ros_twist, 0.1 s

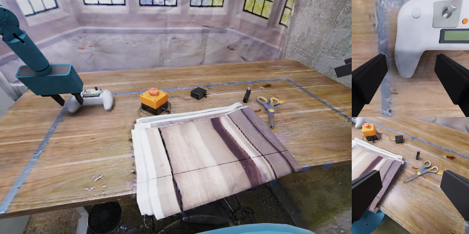R 354 -473 235, 65 36 -67, 48 -88 0, 72. L 632 271 47, 37 -3 -93, -7 -100 0, 59. Base. Head -10 39. Camera 58 -10 386, 76 -14 -63, -18 -98 0

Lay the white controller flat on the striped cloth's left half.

right_twist: {linear: {x: 0.000, y: 0.000, z: 0.000}, angular: {x: 0.00, y: 0.00, z: 0.00}}
right_gripper: {position: 0.072}
left_twist: {linear: {x: 0.001, y: 0.000, z: -0.050}, angular: {x: 0.00, y: 0.00, z: 0.00}}
left_gripper: {position: 0.060}
cmd_vel: {linear: {x: 0.000, y: 0.000}, angular: {z: 0.00}}
head: {pan: 0.00, tilt: 0.00}
